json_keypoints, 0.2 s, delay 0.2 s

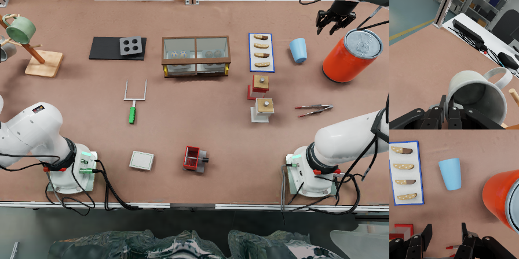R 499 -561 278, 0 0 -100, -7 -100 0, 50. L 494 978 114, 87 -3 -49, 25 -84 49, 8. Camera -234 -27 1034, 36 1 -93, 1 -100 -1
{"right": {"points": [498.9, -561.1, 397.6, 500.9, -525.6, 277.7, 496.2, -595.6, 277.4]}, "left": {"points": [389.6, 982.0, 173.1, 497.5, 966.5, 121.1, 490.6, 990.3, 107.3]}}

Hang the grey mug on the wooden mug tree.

{"right": {"points": [498.7, -561.0, 397.7, 500.6, -525.7, 277.8, 495.9, -595.2, 277.5]}, "left": {"points": [386.3, 967.4, 170.4, 494.0, 953.5, 118.4, 489.4, 970.2, 108.3]}}
